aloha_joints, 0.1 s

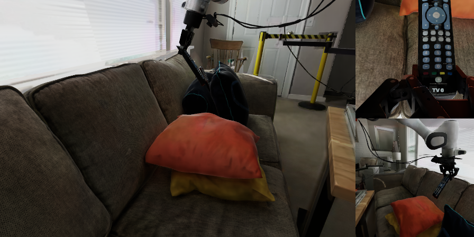R joints 3 31 -9 -95 23 138 -36, 740 -34 476, 26 16 -95, -30 95 8, 50. Camera 217 790 570, 51 -77 -40, -83 -55 1
[0.045, 0.535, -0.155, -1.662, 0.399, 2.416, -0.637, 0.56]

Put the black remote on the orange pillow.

[0.113, 0.508, -0.185, -1.711, 0.317, 2.357, -0.525, 0.11]
